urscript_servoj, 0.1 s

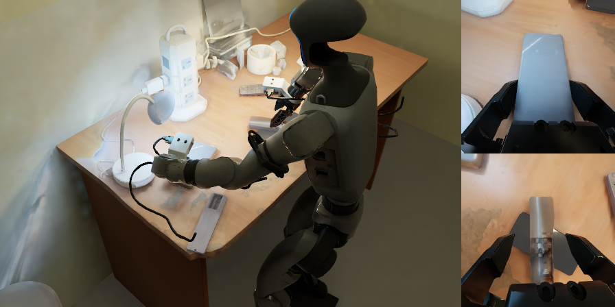R joints -8 -42 -9 -37 93 83 -45, 207 -175 59, 46 16 -87, 30 -95 -1, 81. L joints -55 32 -21 59 2 -10 -72, 332 95 14, 8 -74 -67, -99 -13 2, 77. Camera -218 807 898, 37 -63 -68, -86 -51 0
servoj([-0.1406, -0.7280, -0.1515, -0.6378, 1.6280, 1.4474, -0.7864]) # right
rq_move(3) # right
servoj([-0.9621, 0.5643, -0.3737, 1.0347, 0.0356, -0.1760, -1.2616]) # left
rq_move(14) # left

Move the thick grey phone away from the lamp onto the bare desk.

rq_move(0) # right
servoj([-0.9116, 0.5995, -0.3640, 0.8539, 0.0205, -0.0524, -1.2725]) # left
rq_move(57) # left
